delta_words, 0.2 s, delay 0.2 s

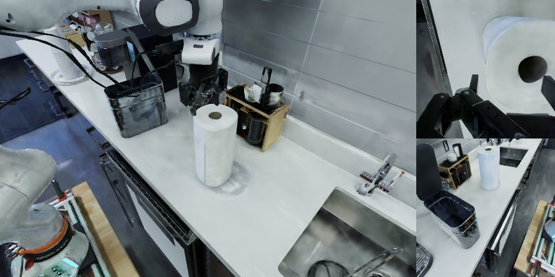R -10 378 542, 1 100 2, 82 -2 58, 75. Camera 698, 0 68 74, 100 0 0

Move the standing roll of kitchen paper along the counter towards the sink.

R left 2 down 5 near 2 tipnear 1 ccw 1
